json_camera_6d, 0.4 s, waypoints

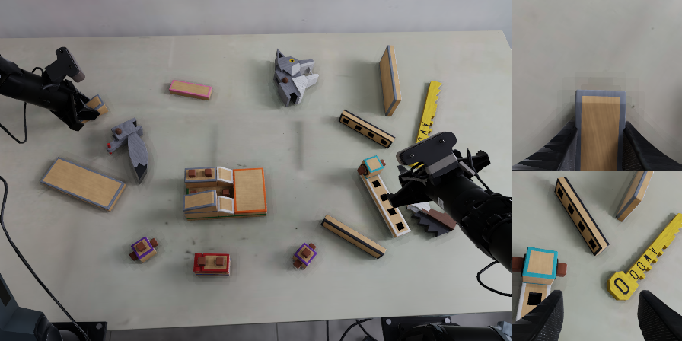R 293 -11 667, -2 -36 93, 88 -44 -15, 52. L -375 -140 834, 39 13 91, 56 76 -35, 31. Camera 717, 2 -44 -90
{"right": {"position": [0.293, -0.011, 0.667], "rotation": [-0.469, -0.822, -0.324, 0.883, -0.444, -0.151], "gripper": 0.052}, "left": {"position": [-0.375, -0.140, 0.834], "rotation": [0.733, -0.642, -0.225, 0.555, 0.756, -0.347], "gripper": 0.031}}

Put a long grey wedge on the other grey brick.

{"right": {"position": [0.269, 0.045, 0.701], "rotation": [-0.250, -0.903, -0.348, 0.938, -0.315, 0.144], "gripper": 0.054}, "left": {"position": [-0.375, -0.138, 0.835], "rotation": [0.733, -0.643, -0.223, 0.555, 0.754, -0.351], "gripper": 0.000}}
